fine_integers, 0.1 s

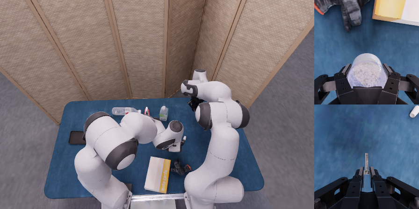R 587 -271 88, -28 -2 -96, -36 93 9, 11. L 292 -94 86, 7 -1 -100, 2 100 -1, 56. Camera -134 -9 1205, 56 2 -83, 2 -100 -1
58744,-27051,8798,5459,-28028,-531,1093,29216,-9425,8639,283,30740,-191,5611

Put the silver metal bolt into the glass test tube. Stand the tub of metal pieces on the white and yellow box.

57133,-25928,12830,10903,-25947,-1167,0,21665,-4418,11191,-3717,30631,266,1617
